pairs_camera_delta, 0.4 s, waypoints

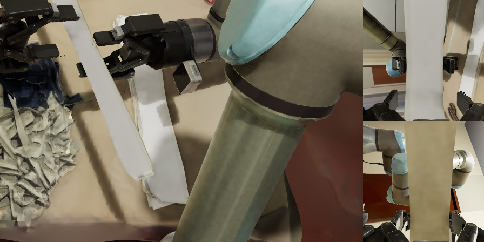R -137 -99 722, -79 19 -59, 45 -47 -76, 75. L -173 -132 721, 78 -19 59, -46 47 76, 87. Camera 858, 23 -40 -89

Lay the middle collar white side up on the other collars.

R: position x=+0 y=+0 z=+0 rotation rx=+0.0 ry=+0.1 rz=+0.0 grip=-11 | L: position x=+15 y=-5 z=+10 rotation rx=+0.0 ry=+0.1 rz=+0.0 grip=+1
